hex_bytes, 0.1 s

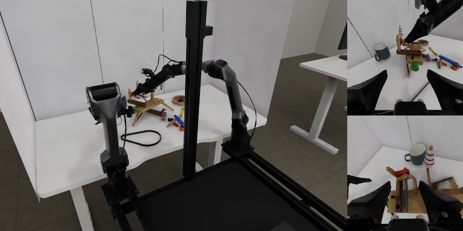R -185 543 1187, -76 63 16, 45 32 83, 67. L -249 566 1043, 28 41 87, 95 1 -31, 100. Camera 705, 0 50 87, 100 0 0

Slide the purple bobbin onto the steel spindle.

7CA8187747DE7E07E0516800800800800800800000
